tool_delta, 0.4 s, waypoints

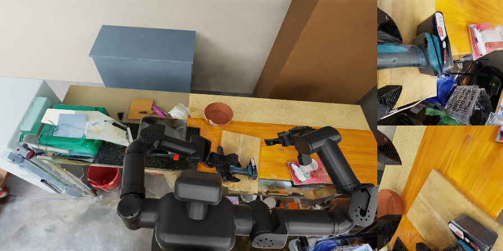R 462 1002 537, -22 87 45, -90 0 -44, 78. L 311 1192 411, 76 64 -12, -19 3 -98, 70. Camera 1239, 2 85 52, 100 -2 0

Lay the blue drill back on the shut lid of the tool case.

R500500500500500500501 L506500496500500500459
